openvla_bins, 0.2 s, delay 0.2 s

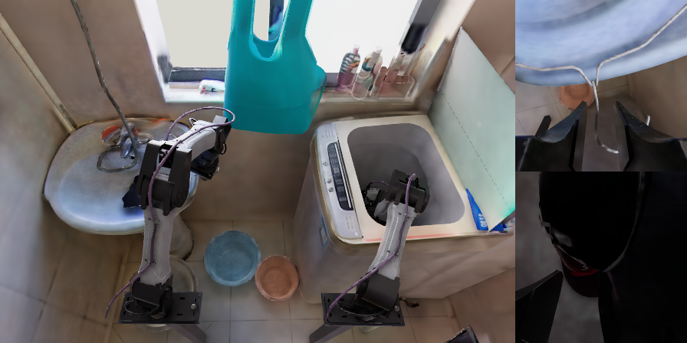R 448 204 1289, 5 0 100, 99 9 -5, 86. L -184 8 1051, -46 37 81, 22 -84 50, 29. Camera 1664, 1 -57 -82

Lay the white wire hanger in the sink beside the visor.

129 128 128 128 128 128 254 128 128 128 128 128 128 0
